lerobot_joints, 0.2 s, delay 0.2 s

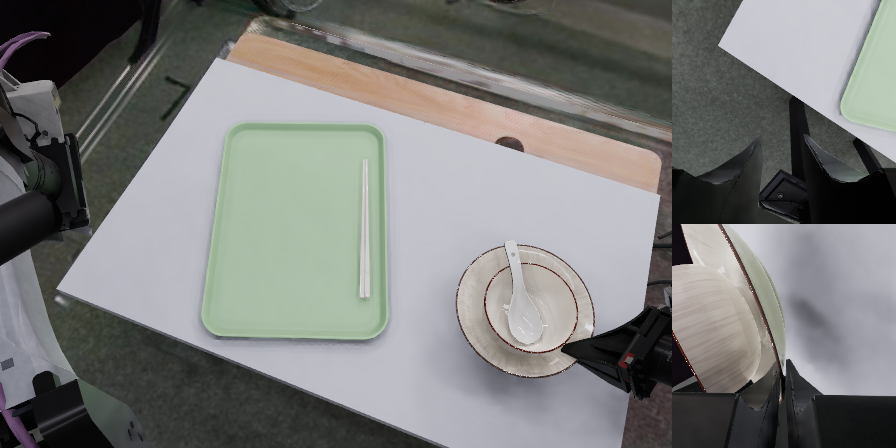R joints -9 109 62 -25 -56 19, 357 -138 94, 31 79 -54, -14 -52 -84, 3. L joints 47 88 91 -69 5 11, 221 462 244, 33 24 -92, 58 -82 0, 29. Camera 37 64 837, 44 18 -88, 37 -93 0
{"right_j1.pos": -8.9, "right_j2.pos": 109.4, "right_j3.pos": 62.4, "right_j4.pos": -24.5, "right_j5.pos": -55.6, "right_j6.pos": 19.0, "right_grip.pos": 4, "left_j1.pos": 47.4, "left_j2.pos": 88.5, "left_j3.pos": 91.3, "left_j4.pos": -69.4, "left_j5.pos": 4.5, "left_j6.pos": 11.3, "left_grip.pos": 33}

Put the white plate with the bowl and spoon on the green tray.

{"right_j1.pos": 0.4, "right_j2.pos": 106.0, "right_j3.pos": 54.9, "right_j4.pos": -7.4, "right_j5.pos": -49.0, "right_j6.pos": 39.2, "right_grip.pos": 0, "left_j1.pos": 47.4, "left_j2.pos": 88.5, "left_j3.pos": 91.3, "left_j4.pos": -69.4, "left_j5.pos": 4.5, "left_j6.pos": 11.3, "left_grip.pos": 34}
